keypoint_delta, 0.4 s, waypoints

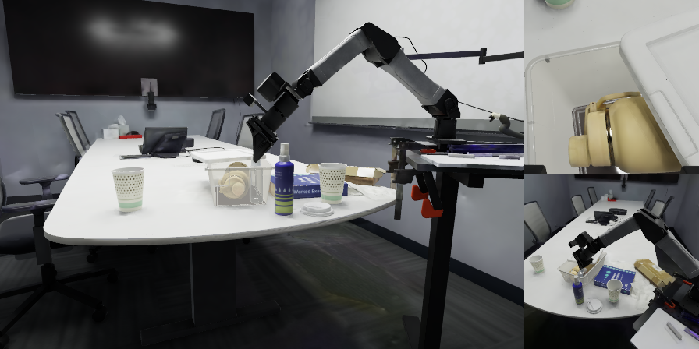R -14 130 988, -68 73 5, 7 0 100, 24. Camera 265, 0 18 98, 100 0 0

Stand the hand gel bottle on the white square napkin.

R500470500502500524498500476
